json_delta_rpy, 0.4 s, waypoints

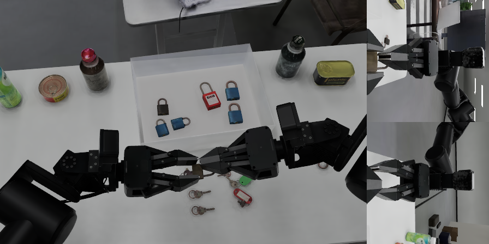R 394 -20 246, 3 96 -27, 100 -3 0, 0. L 387 15 235, -3 -99 -14, -100 3 -1, 29. Camera 142 55 870, 48 -5 -88, -11 -99 0

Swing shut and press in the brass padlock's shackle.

{"right": {"position": {"x": 0.8, "y": -14.1, "z": 2.4}, "rotation": {"roll": -0.2, "pitch": -0.1, "yaw": -0.2}}, "left": {"position": {"x": -0.7, "y": -0.1, "z": -0.4}, "rotation": {"roll": -0.1, "pitch": 0.0, "yaw": -0.1}, "grip": 0.17}}
